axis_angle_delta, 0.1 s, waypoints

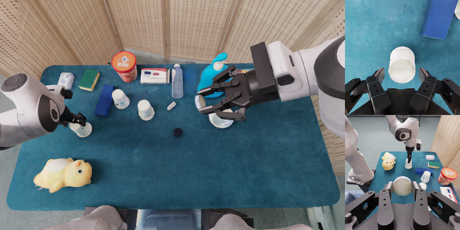R 358 -81 434, -6 82 -57, 100 8 0, 37. L 382 428 94, -2 -1 -100, 8 -100 0, 68. Camera 153 -11 849, 37 2 -93, 6 -100 0

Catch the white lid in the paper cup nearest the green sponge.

right position: 0.0 0.0 0.0; rotation: -0.91 -0.21 -0.37 0.5; gripper: 2.7
left position: 0.6 0.1 -1.3; rotation: 0.14 -0.97 -0.22 1.2; gripper: 5.6
